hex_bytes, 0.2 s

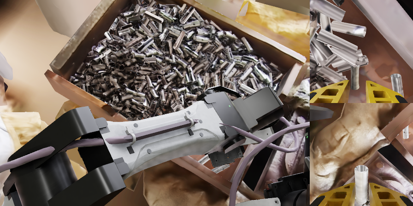R 202 575 37, -1 100 4, -22 -4 97, 14. L 142 693 190, 18 97 15, 26 10 -96, 17. Camera 702, 0 93 37, 100 0 0

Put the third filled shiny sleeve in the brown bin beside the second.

800800800800800800FFF7EF7F87FF80B7F57F5D22
